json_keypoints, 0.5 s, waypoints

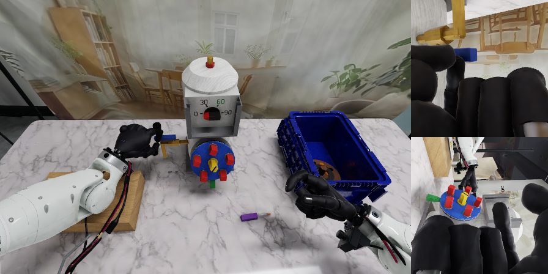R 383 -210 215, -16 80 57, -78 -45 42, 25, tips -15 -140 196, -4 -166 190, -30 -138 95, -13 -136 83, 2 -128 80. L 606 134 128, 31 -68 -66, 90 0 43, 0, tips -20 164 175, -13 156 169, -29 139 86, -18 136 76, 1 130 70. Camera 166 -11 624, 68 0 -73, 0 -100 0
{"right": {"points": [401.6, -306.1, 146.0, 400.1, -199.6, 205.6, 365.2, -219.8, 224.3], "thumb": [-14.9, -140.2, 196.1], "index": [-4.1, -166.2, 189.6], "middle": [-29.7, -137.6, 94.6], "ring": [-13.3, -136.4, 82.5], "little": [1.9, -128.3, 80.2]}, "left": {"points": [568.3, 215.9, 207.2, 615.0, 133.8, 132.5, 596.9, 133.8, 123.9], "thumb": [-19.7, 164.3, 175.2], "index": [-13.4, 156.4, 169.5], "middle": [-29.0, 139.1, 85.7], "ring": [-17.9, 136.1, 75.8], "little": [1.1, 130.4, 69.7]}}

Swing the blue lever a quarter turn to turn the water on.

{"right": {"points": [382.6, -316.6, 145.4, 415.4, -245.4, 239.5, 374.3, -265.2, 256.2], "thumb": [-14.1, -140.9, 195.8], "index": [-4.0, -166.1, 189.5], "little": [1.8, -128.5, 80.1]}, "left": {"points": [572.2, 217.3, 208.2, 618.7, 135.1, 133.6, 600.6, 135.0, 125.1], "thumb": [-19.8, 164.3, 175.3], "little": [1.0, 130.5, 69.6]}}
